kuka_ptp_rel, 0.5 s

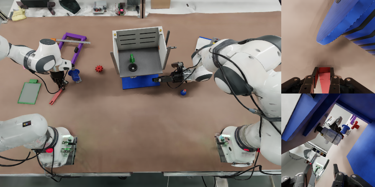R joints 53 45 -26 -130 119 74 -107, 347 -64 104, -17 98 6, 52 14 -84, 44. L joints 18 13 -17 -148 28 140 7, 335 569 19, -37 21 -91, -48 -88 0, 24. Camera -51 23 935, 35 0 -94, 0 -100 -1

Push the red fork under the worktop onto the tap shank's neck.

R: GRIP(44.4)
L: PTP_REL {A1 0.54, A2 -4.66, A3 -1.11, A4 0.13, A5 -6.79, A6 -4.18, A7 2.01}
L: GRIP(0.0)
